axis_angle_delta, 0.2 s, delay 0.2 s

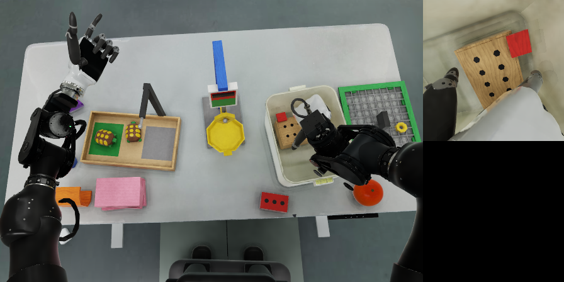R 456 -224 -9, -4 -12 -99, 99 -11 -3, 91, tips 59 64 226, 67 179 212, 11 109 168, -6 123 161, -22 138 155. L 639 285 235, 62 -51 60, 63 -14 -77, 94, tips -70 60 227, -75 178 213, -16 105 170, 1 120 164, 17 134 159. Camera 160 -10 869, 29 5 -96, 1 -100 -5

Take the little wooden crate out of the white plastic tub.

right position: 0.0 -0.2 -0.9; rotation: -0.99 -0.02 -0.10 0.3; gripper: 9.4; thumb: 0.0 0.0 0.0; index: 0.0 0.0 0.0
left thumb: 0.0 0.0 0.0
